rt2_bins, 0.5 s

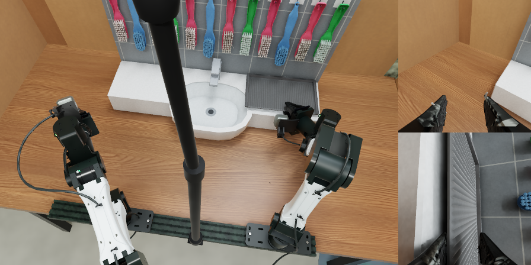R 439 -265 124, 83 51 -24, 29 -2 96, 25. L 215 396 284, 80 55 -26, 57 -82 0, 40. Camera -210 -34 981, 51 7 -86, 13 -99 0

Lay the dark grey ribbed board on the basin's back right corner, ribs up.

0 122 128 127 129 182 126 187 128 128 128 128 128 128 149
